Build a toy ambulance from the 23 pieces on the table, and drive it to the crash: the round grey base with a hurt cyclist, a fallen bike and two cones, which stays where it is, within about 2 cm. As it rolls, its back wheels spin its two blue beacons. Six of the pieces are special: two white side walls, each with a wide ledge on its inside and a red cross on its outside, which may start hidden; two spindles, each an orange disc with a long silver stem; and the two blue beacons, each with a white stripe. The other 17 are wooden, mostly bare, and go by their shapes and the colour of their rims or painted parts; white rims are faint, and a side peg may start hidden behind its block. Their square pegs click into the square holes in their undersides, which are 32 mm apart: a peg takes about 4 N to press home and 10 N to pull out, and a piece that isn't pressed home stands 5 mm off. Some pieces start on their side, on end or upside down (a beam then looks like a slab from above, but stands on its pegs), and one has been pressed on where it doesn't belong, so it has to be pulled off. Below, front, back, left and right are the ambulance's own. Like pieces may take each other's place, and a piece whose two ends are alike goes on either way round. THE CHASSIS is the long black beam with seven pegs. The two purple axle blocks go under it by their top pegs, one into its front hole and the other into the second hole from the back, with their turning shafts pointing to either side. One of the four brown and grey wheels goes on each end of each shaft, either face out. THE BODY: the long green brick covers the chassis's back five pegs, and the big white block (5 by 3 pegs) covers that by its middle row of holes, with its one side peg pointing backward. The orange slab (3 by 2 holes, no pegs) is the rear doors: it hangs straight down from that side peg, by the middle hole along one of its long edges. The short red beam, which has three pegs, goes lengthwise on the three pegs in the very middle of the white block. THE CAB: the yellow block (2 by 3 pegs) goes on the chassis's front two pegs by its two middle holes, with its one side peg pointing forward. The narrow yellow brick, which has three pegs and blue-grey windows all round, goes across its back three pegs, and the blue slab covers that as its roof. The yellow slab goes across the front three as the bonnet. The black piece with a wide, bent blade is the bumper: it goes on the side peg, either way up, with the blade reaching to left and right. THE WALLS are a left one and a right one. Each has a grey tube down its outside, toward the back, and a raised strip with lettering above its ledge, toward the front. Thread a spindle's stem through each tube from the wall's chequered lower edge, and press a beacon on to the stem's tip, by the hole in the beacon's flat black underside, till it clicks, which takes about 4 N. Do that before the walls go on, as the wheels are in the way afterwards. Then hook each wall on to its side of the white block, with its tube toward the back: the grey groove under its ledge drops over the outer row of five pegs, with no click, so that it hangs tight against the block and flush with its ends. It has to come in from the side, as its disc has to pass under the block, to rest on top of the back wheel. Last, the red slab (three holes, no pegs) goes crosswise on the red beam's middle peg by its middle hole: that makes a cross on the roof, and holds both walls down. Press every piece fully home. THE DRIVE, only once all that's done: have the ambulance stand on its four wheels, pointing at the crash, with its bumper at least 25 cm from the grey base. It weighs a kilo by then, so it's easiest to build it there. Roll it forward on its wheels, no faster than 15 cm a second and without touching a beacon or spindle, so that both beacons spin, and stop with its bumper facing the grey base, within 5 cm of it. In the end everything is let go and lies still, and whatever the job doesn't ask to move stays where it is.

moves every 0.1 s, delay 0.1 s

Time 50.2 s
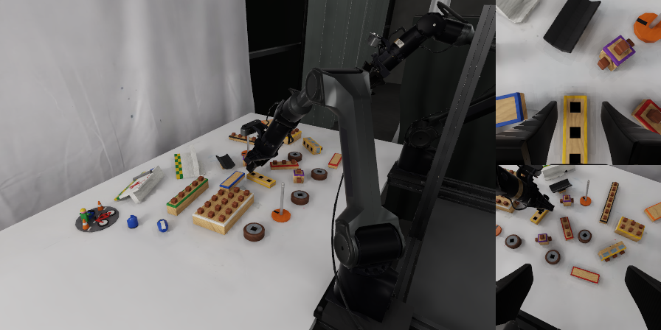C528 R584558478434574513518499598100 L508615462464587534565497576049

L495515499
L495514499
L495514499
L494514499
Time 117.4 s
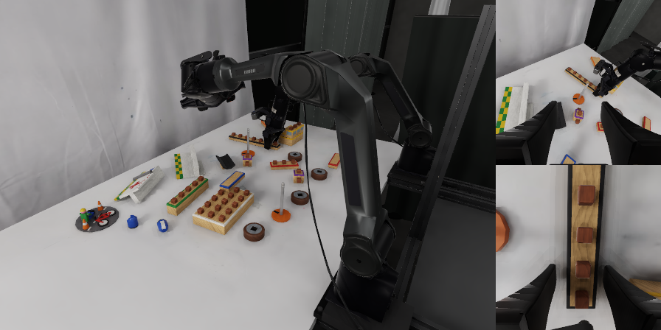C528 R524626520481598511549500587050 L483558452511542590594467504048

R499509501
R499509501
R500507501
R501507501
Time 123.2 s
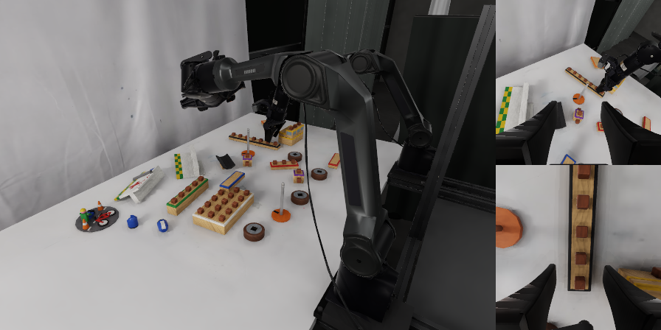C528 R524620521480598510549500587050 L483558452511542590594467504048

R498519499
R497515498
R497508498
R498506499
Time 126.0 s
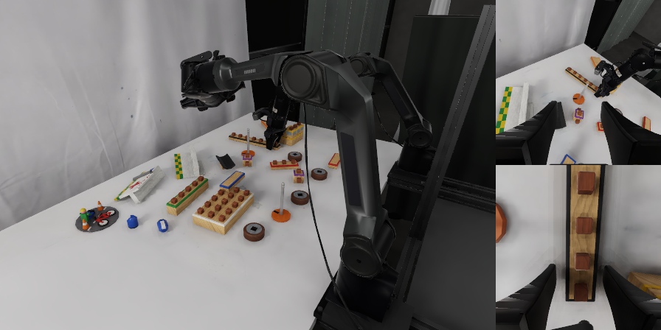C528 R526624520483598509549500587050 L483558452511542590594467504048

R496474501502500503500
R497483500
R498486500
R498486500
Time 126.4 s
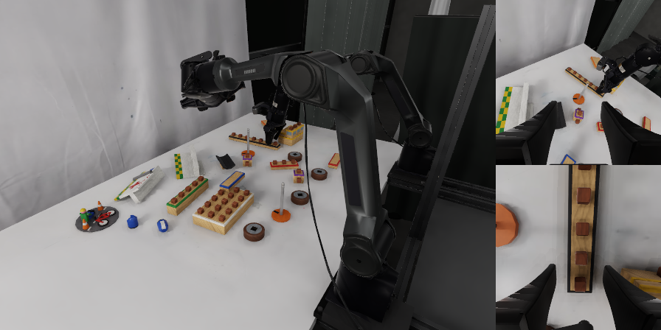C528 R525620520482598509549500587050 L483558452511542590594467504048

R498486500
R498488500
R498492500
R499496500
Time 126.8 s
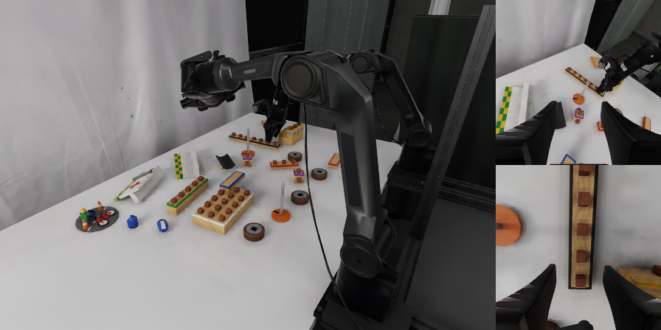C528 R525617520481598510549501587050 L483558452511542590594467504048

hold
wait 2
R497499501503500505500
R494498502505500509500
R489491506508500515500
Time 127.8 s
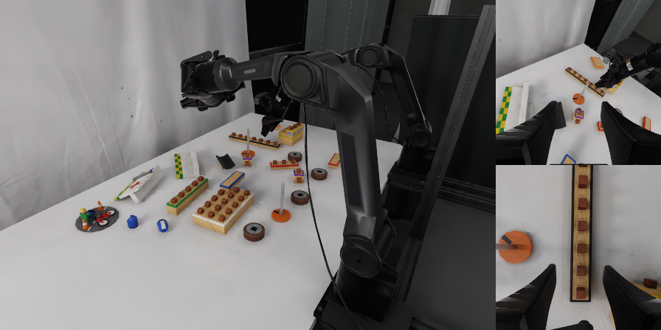C528 R519612523462590521549500587050 L483558452511542590594467504048

R497514503
R498516502501499501500
R499518502
R499519502501500501500
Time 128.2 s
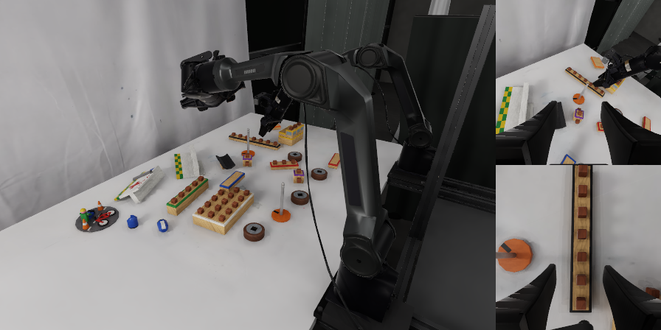C528 R518614523460589522549501587050 L483558452511542590594467504048

R499517501
R500514501
R501512500
R502511500
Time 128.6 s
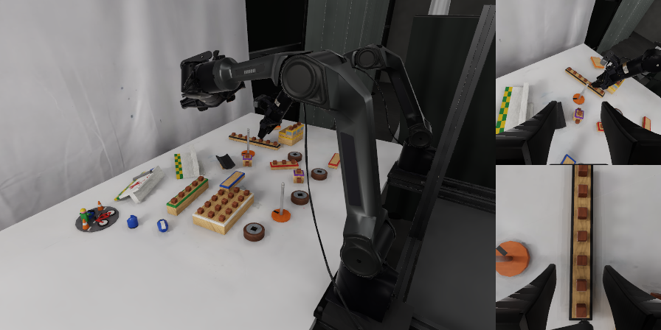C528 R517616524459588523549500587050 L483558452511542590594467504048

R502510500
R502511500
R502509500
R501506500
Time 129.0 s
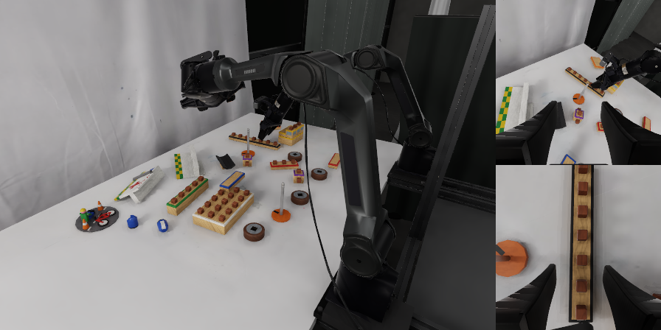C528 R518617524459588523549500587050 L483558452511542590594467504048

R501502500
hold
hold
hold
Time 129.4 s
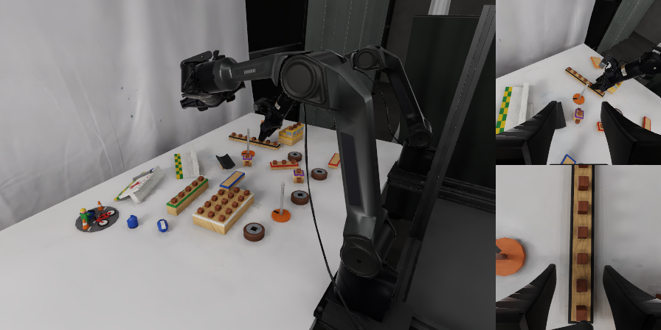C528 R518619524459589523549500587050 L483558452511542590594467504048

hold
R496503504501500501500
R493507508502500502500
R491509509502500503500
R491508510502500503500
R492505509502501503500
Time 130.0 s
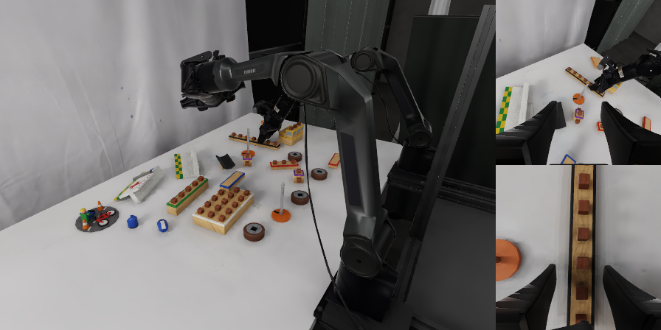C528 R517622524459588523549500587050 L483558452511542590594467504048

R493503509
R494503508
R495504507
R495504507
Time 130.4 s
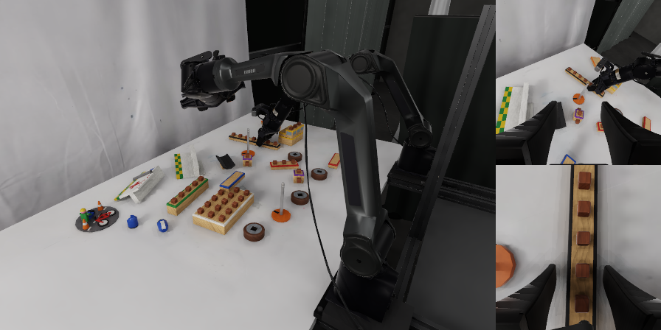C528 R516625525458587524548499588050 L483558452511542590594467504048

R496501507
R496499506
R497497506
R497496506
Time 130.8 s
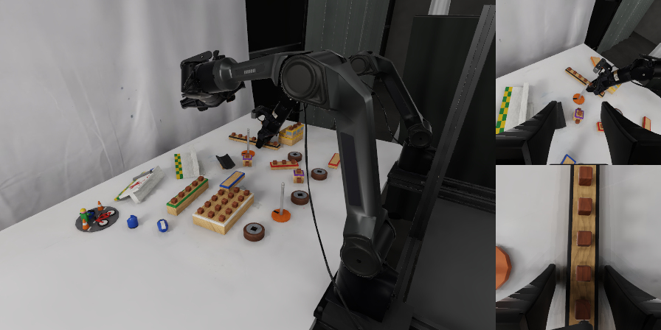C528 R515626526458587524548499588050 L483558452511543590594467504048

R497496506
R497496506
R498496505
R499498503
hold
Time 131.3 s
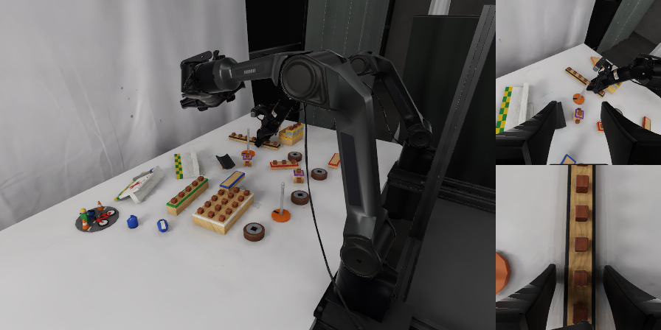C528 R514626527457587525549499587050 L483558452511543590594467504048

hold
hold
R500500500500499500460
R500500500500500500460
R500500500500500500464
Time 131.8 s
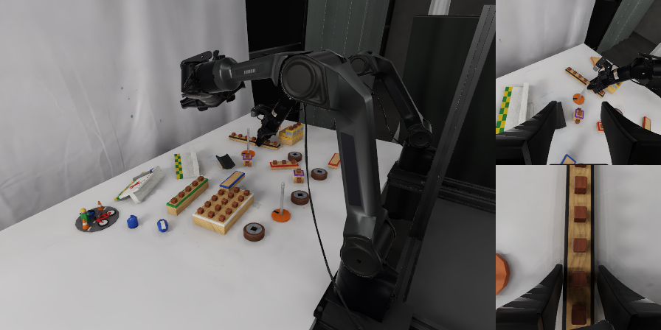C528 R514625527457587525549499587031 L483558452511543590594467504048

R500500500499500500470
R500500500500499500470
R500500500500500500470
hold
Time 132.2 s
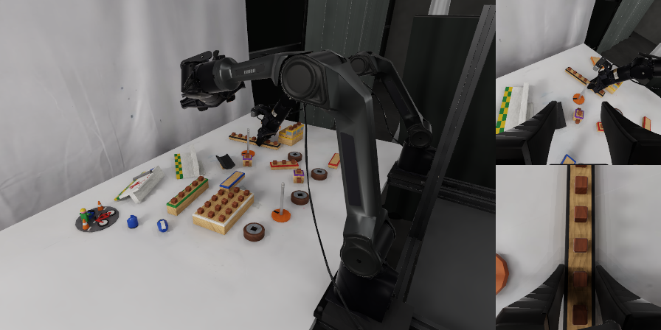C528 R514626527457587525549499587031 L483558452511543590594467504048

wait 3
R500486499 L506511492498502501500
R501473499 L512522483496504501500
R501475499 L512520484496504501500
R498466493500498502490 L514520481496504502500
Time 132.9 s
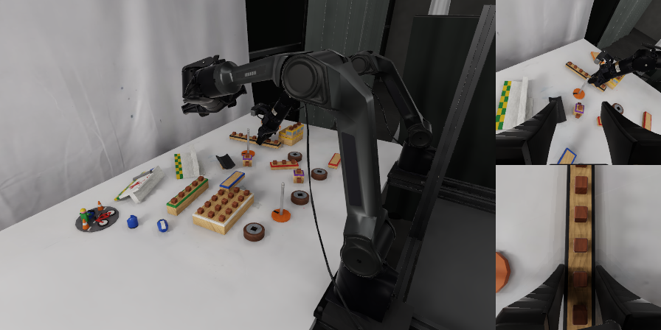C528 R515622527458587525549499587031 L484564449512546588594467504048

R495462487501497503490 L519520478496505502500
R495457481501496503490 L523526474495507502500
R495466484502497502490 L518518481497506502500
R495468478502496502490 L520518480497506501500
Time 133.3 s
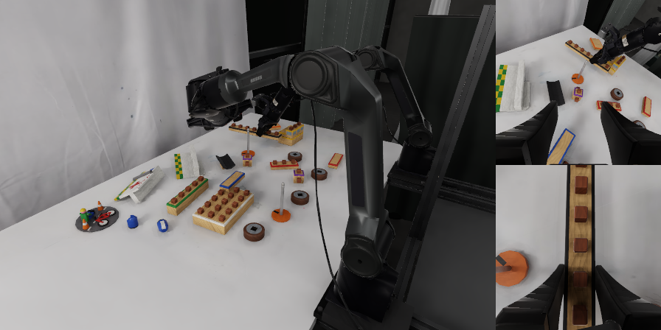C528 R514613525456586525548499588031 L488570443515549586595468502048

R496468473501496502490 L523519477497507501500
R497464468501495502490 L527524473496508501500
R499471474501496502490 L522518479497507501500
R501475472502495501490 L524518479497507501500
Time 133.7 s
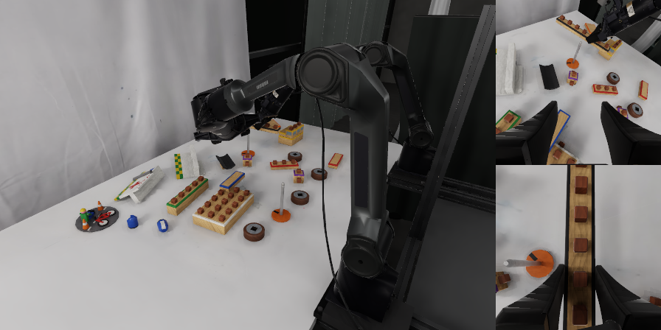C528 R512602516451584523544500590031 L495579436519554582595468498048

R503477467502495501490 L526518477497507501500
R505475463501494501490 L531522473497508501500
R504480470501495500490 L525516479498507500500
R505482468501495500490 L524514481498507500500
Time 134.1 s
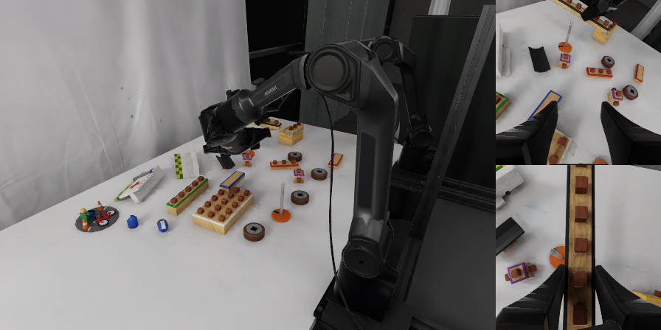C528 R511595507449583521539500592031 L502585429523557579595469494048

R507483464501495500490 L525512481499507500500
R510482460501494500490 L529514478499507500500
R508486468501495500490 L524510483499506499500
R510490467501494500490 L515504490500505499500
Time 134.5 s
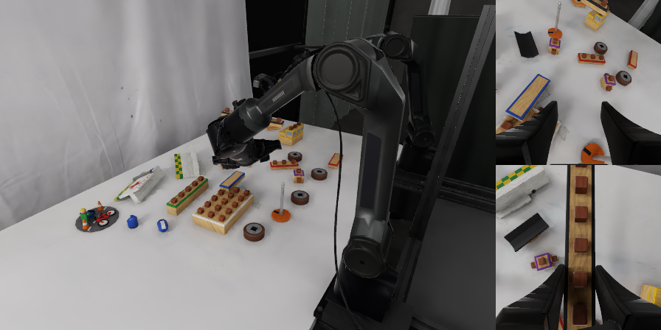C528 R512590497447583519535500594031 L508589424527558577595469491048

R513494464501494500490 L509499496500503500500
R516495459501493499490 L507498497
R511495467501494500490 L507498497
R512499468501494500490 L507499497
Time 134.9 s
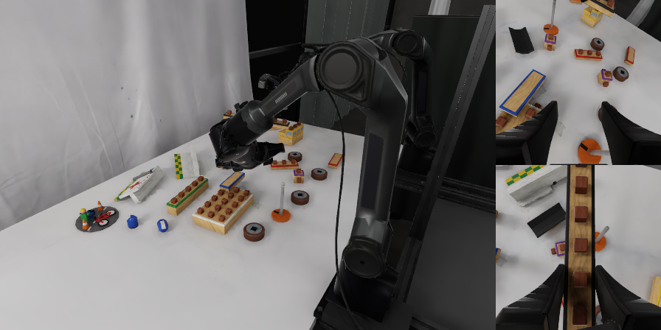C528 R516589484446583515527500596031 L509590423528558576594469490048

R516503466501493500490 L505499498
R519507462501492500490 L504499499
R513504470501494500490 L502499500
R514507472500494500490
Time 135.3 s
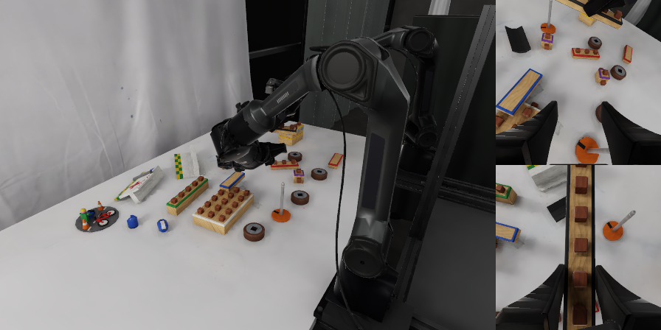C528 R522591474447584511521500598031 L510590422529558576594468489048

R516511471500494500490
R520516467500492499490
R515512474501494500490
R515515477501494499490
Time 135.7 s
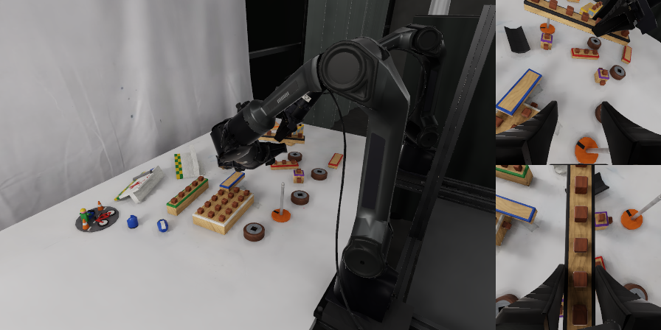C528 R527596465449586507515500599031 L510590422529558576594468488048

R516519479500494499490
R518523479500494498490
R516521481500494499490
R510518487500496500490
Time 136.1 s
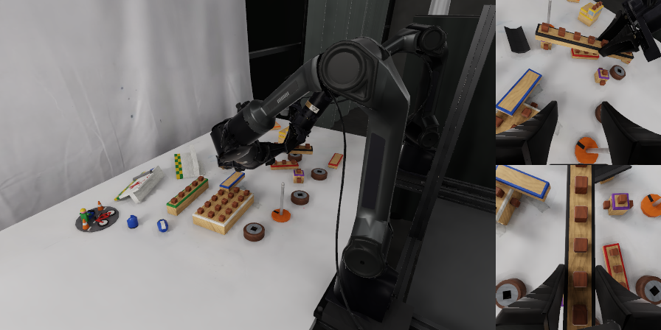C528 R533603459451587505510500600031 L510590422529558576594468488048

R505516492501497501490
R502515495
R502515496
R503514497
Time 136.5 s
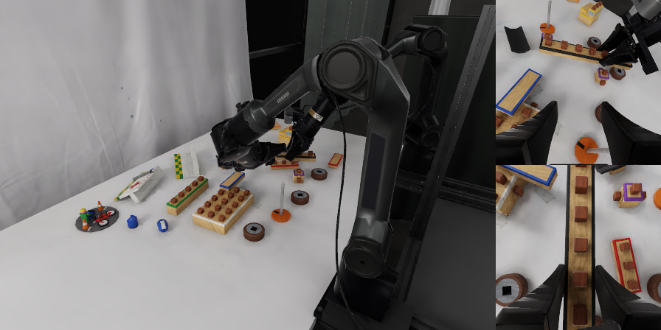C528 R533607457450586504509500600031 L510590422529558576594468488049

R503513497
R503513497
R503513497
R503512497
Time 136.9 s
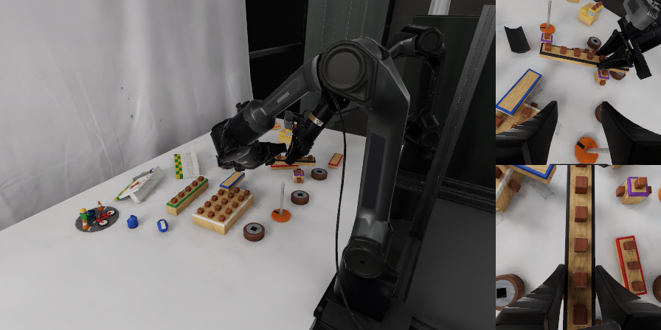C528 R533610457450586504509500600031 L510590422529558576594468488049

R503509497
R503506497
R503504497
R503504497
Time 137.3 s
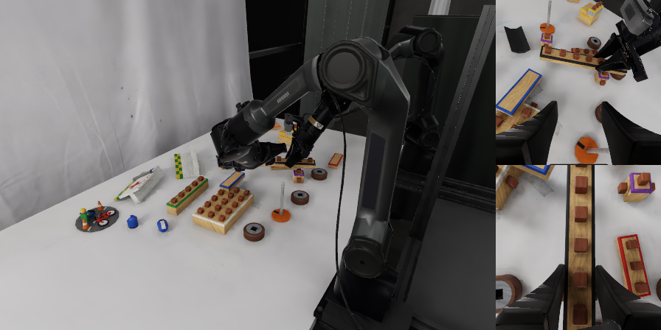C528 R534612457450586504509500600031 L510590422529558576594468488049

R503504497
R502503498
R502502499
hold
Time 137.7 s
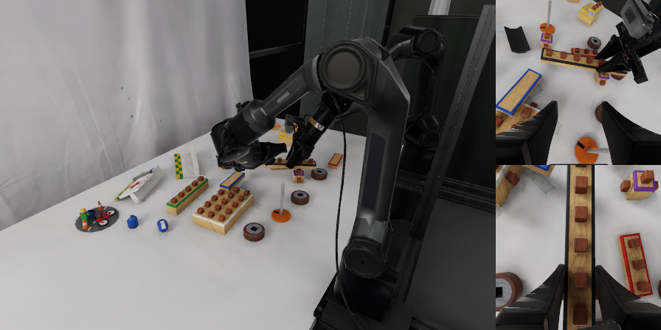C528 R534613456450586504507500600031 L510590422529558576594468488049

hold
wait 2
R498502501
R497505503
R497505503
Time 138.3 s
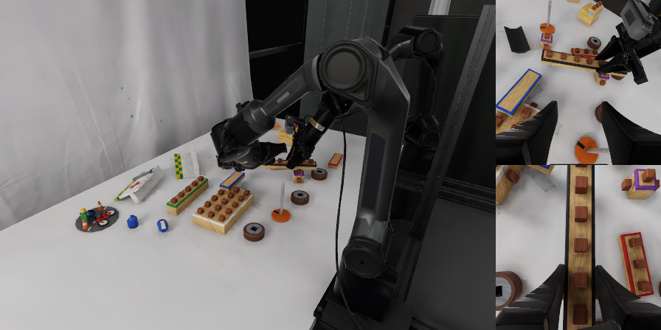C528 R534613456450587504507499600031 L510590422529558576594468488049

R498503503
R499501504
R499503504
R499506504
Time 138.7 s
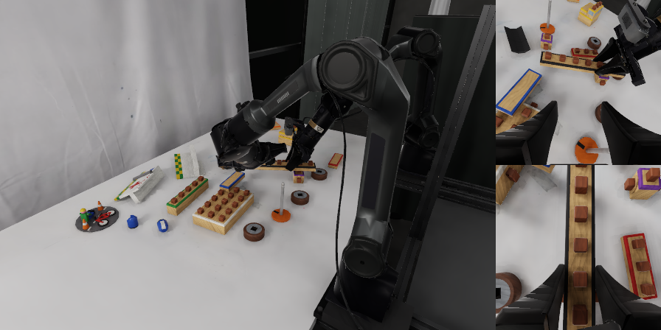C528 R534614456450586504506500600031 L510590422529558576594468488049

R499508504
R500506504
R501505504
R502505504
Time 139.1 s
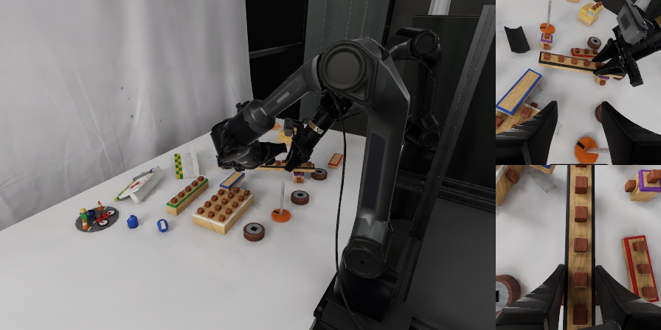C528 R533615456449586504506499600031 L510590422529558576594468488049

R502505504
R502505504
R502505504
R503505503
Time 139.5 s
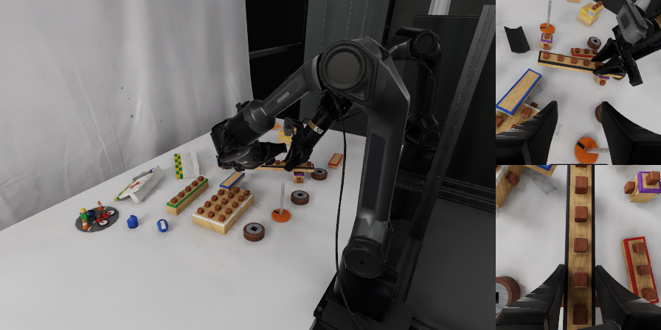C528 R533615456448585503506500600031 L510590422529558576594468488049

R503505503
R503505502
R503505502
R503499501
R504494500
R506495500
R508495501
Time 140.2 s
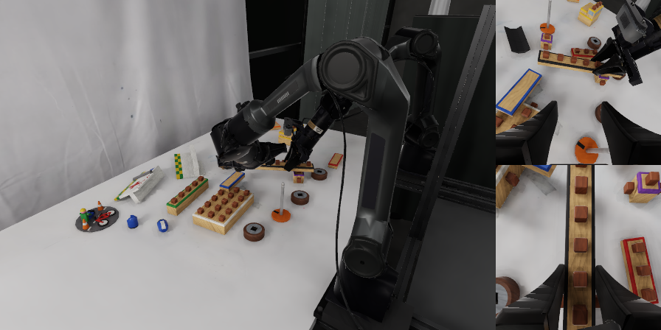C528 R533615457449586504507500600031 L510590422529558576594468488049

R506495500
R504494500
R500494499
R498495498
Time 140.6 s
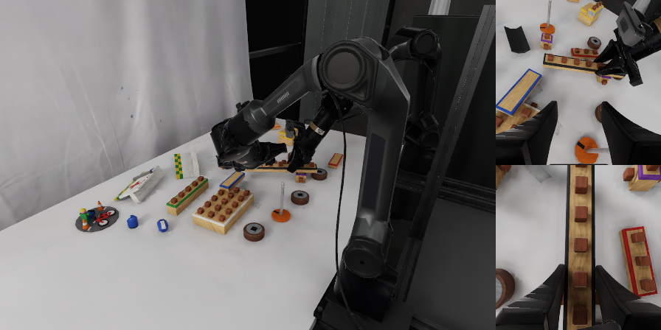C528 R536616457452587504507499600031 L510590422529558576594468488049

R497498498
R497499498
R498498498
R498497497
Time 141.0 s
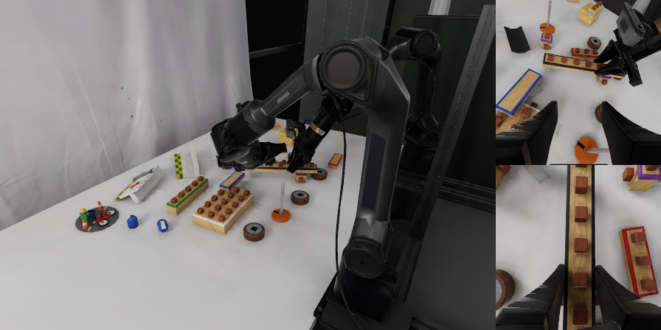C528 R535617457451587504508499600031 L510590422529558576594468488049

R498497497
R498497497
R498497497
R498497498
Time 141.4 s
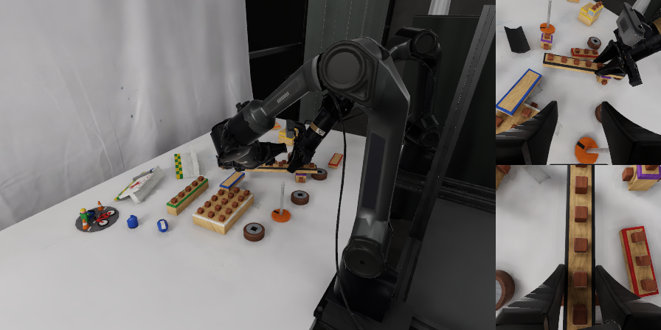C528 R535617457451587505508499600031 L510590422529558576594468488049

R498497498
R498498498
R498498498
R498498498
R499498499
R499498499
R499498500
R499498499
R499498500
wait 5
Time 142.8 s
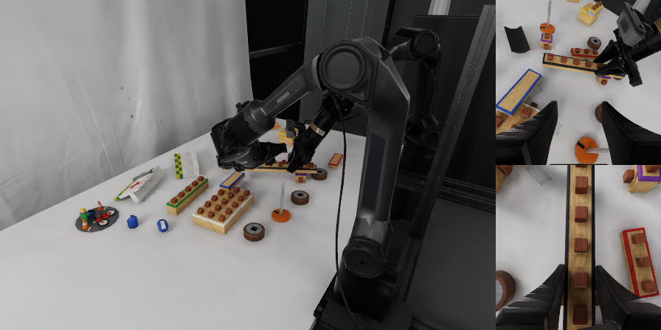C528 R535616457450587504508500600031 L510590422529558576594468488049

hold
R502505501500499499490
R504511502500499498490
R506514502501500497490
R509516504501501495490
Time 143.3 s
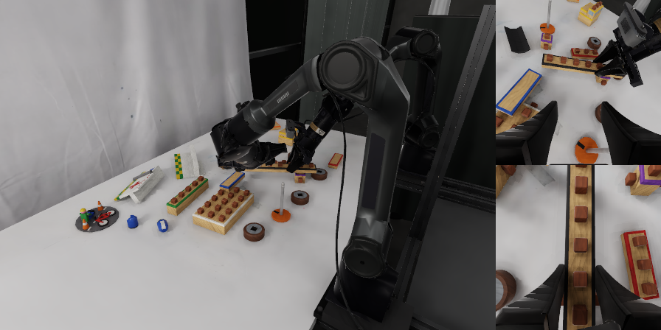C528 R535616457449586503505499600031 L510590422529558576594468488049

R513519505500502494490
R515521505501502492490
R515520505501502493490
R514519506501502493490
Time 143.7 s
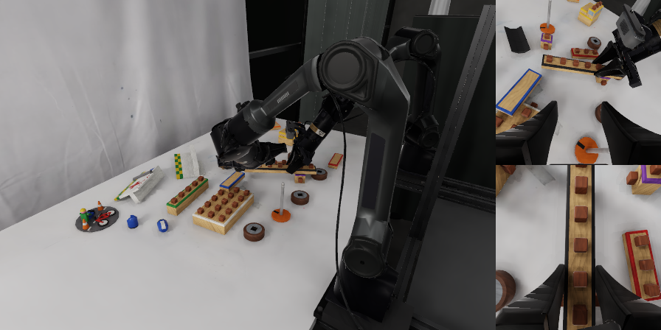C528 R535617457449586503505499600031 L510590422529558576594468488049

R514518506501502493490
R513516505501502493490
R513516505501502493490
R513516505501502493490
R508511504501501496490
R504505503501501498490
R501502502500501499490
R499499502500500500490
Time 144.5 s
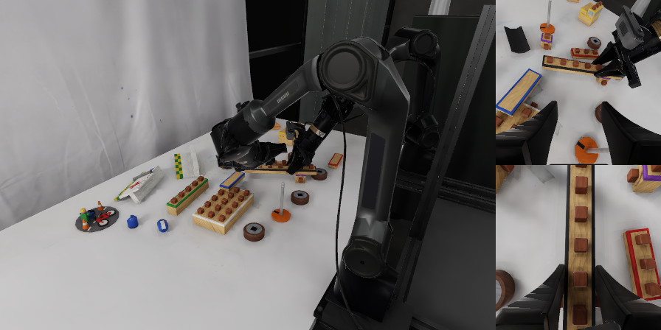C528 R535618457450586503506500600031 L510590422529558576594468488049

hold
R500500502
R500500502
R500500502
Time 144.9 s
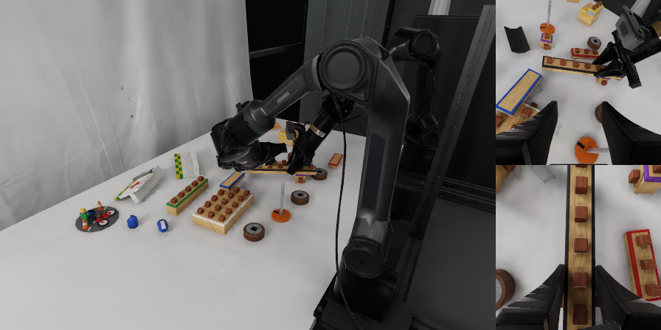C528 R535618456450586503505499600031 L510590422529558576594468488049

R500500503
R500500503
R500500502
R500500502
R500500502
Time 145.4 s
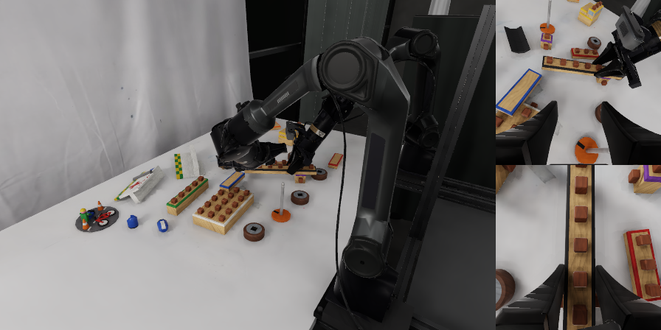C528 R535618457450586503505499600031 L510590422529558576594468488049

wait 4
R501487500 L495505510498500502500
R502474500500499500490 L490509521495501504500
R506463506501502502490 L484514532493500505500
R508457511502505505490 L482518537492498506500
R509463513502507506490 L484518533492498505500
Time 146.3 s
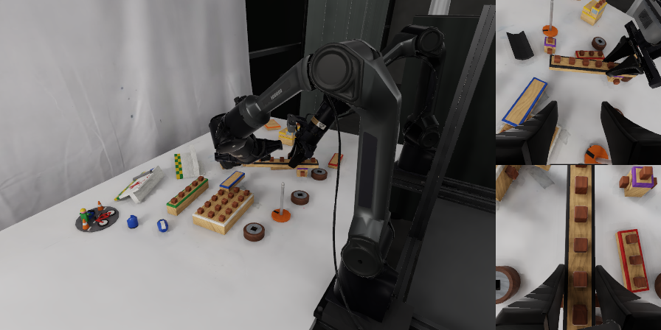C528 R536610458450586504507499600031 L507591429527562574595473487049

R512466518503509507490 L486517534494497506500
R515468521503510508490 L487516537495497506500
R518471523504510508490 L487515538495497506500
R518472524504511509490 L488515540496496507500
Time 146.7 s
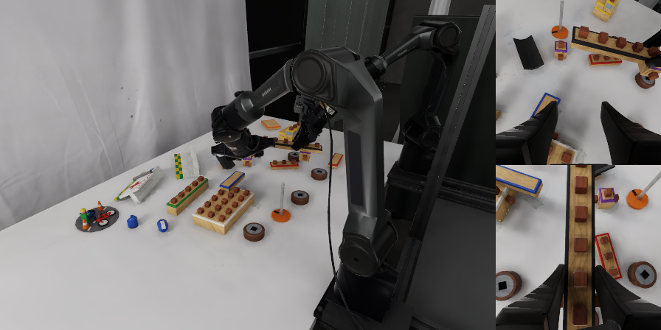C528 R539598463443582512518498598031 L503594441522568570597480489049

R518472524504511509490 L489514541497496507500
R517473523504511509490 L491514539497496507500
R517474522503511510490 L493513540498496507500
R517474522503511510490 L494512542499496507500
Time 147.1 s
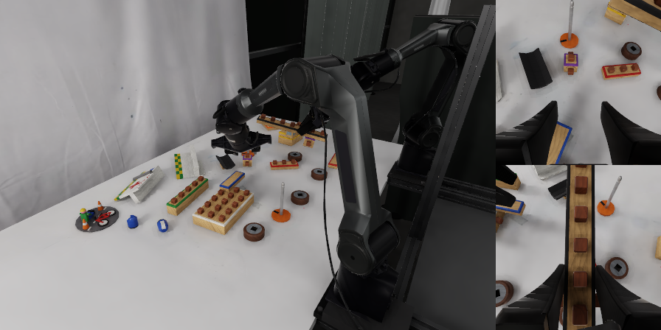C528 R544587471437574523532498595031 L501598456515571569599488491049

R516475521503510510490 L495511541500496507500
R515476521503509510490 L497510541501496506500
R514478519503508510490 L499509538501496506500
R513481517503507509490 L500508534501496505500
